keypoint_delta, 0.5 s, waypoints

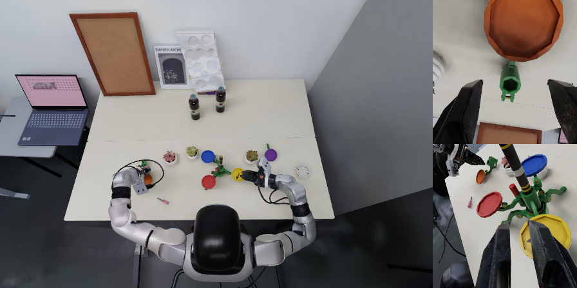R 115 869 289, -89 34 31, 45 44 78, 17. L -333 968 336, -6 91 41, -96 6 -28, 58. Camera 1030, 0 90 44, 100 -1 0

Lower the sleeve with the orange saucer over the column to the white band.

R500500500502502504498498497 L498500510489490521502498508
